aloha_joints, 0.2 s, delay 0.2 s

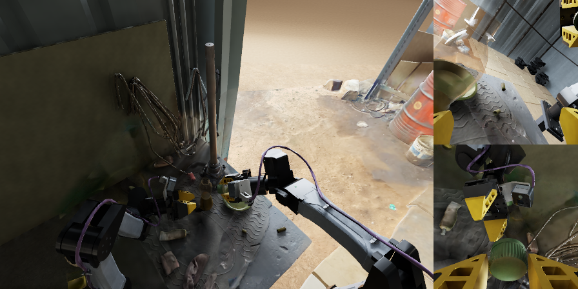R joints 31 86 69 -16 -49 -70, 281 7 269, 7 93 -35, 74 19 64, 27. L joints -7 100 25 77 69 -40, 297 118 158, 24 -97 1, -76 -18 63, 78. Camera -95 25 867, 69 2 -73, 4 -100 2
[-0.121, 1.752, 0.428, 1.352, 1.213, -0.703, 0.84, 0.544, 1.493, 1.202, -0.284, -0.862, -1.218, 0.29]

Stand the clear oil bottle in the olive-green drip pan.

[-0.001, 2.087, 0.632, 1.404, 1.383, 0.017, 0.88, 0.691, 1.621, 1.679, -1.109, -0.241, -1.762, 0.00]
